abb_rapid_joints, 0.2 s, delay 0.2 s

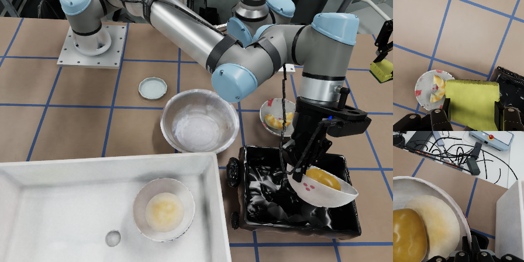R joints 134 -38 37 -120 -117 16, 677 280 275, 62 -2 -79, 27 -93 24, 6. L joints -57 -81 -94 -93 92 -75, 435 506 366, 0 0 -100, 94 35 0, 47. Camera 870 18 798, -50 6 -86, 1 100 6
T_ROB_R: MoveAbsJ [133.5,-37.5,37.0,-119.9,-116.7,15.6], vmax, fine, tool0;
T_ROB_R: g_MoveTo 6.2;
T_ROB_L: MoveAbsJ [-56.5,-81.3,-94.0,-93.1,91.9,-75.4], vmax, fine, tool0;
T_ROB_L: g_MoveTo 47.2;

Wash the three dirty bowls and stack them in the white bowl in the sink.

T_ROB_R: MoveAbsJ [137.1,-36.4,44.3,-144.6,-131.0,-5.4], vmax, fine, tool0;
T_ROB_R: g_MoveTo 0.1;
T_ROB_L: g_MoveTo 7.1;
